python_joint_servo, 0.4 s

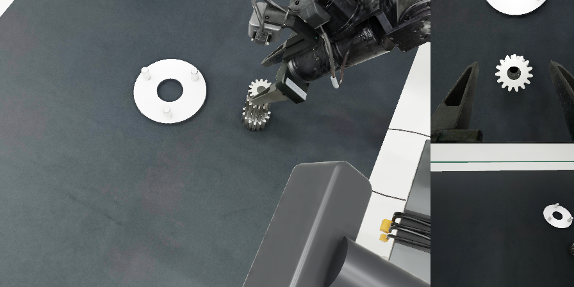R joints 16 63 -41 3 -6 4, 317 58 140, 58 14 -80, 12 -99 -9, 65. Camera 253 363 659, 15 -33 -93, -90 -43 0
arm.servo_j([0.282, 1.102, -0.718, 0.061, -0.112, 0.071])
arm.gripper.move(0.065)

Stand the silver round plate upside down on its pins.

arm.servo_j([0.132, 1.176, -0.894, 0.201, 0.067, 0.307])
arm.gripper.move(0.066)
